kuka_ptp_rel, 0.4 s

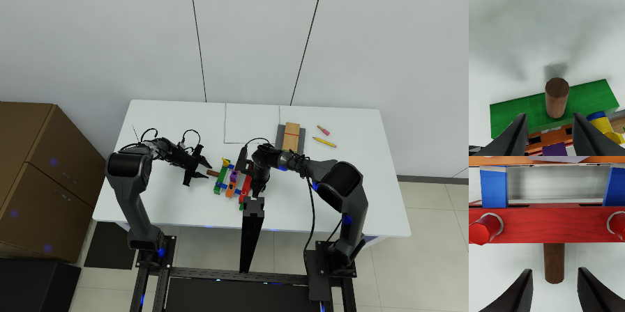R joints 48 109 -71 -2 54 -27, 242 -47 63, 0 0 -100, 97 -25 0, 37. L joints -2 106 -50 -56 50 -30, 291 158 56, 0 -64 -76, 93 -27 23, 36. Camera -179 21 1016, 49 3 -87, 4 -100 -1

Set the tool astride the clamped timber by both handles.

R: GRIP(36.7)
L: PTP_REL {A1 0.10, A2 0.04, A3 0.01, A4 -0.06, A5 0.14, A6 0.11}
L: GRIP(37.1)
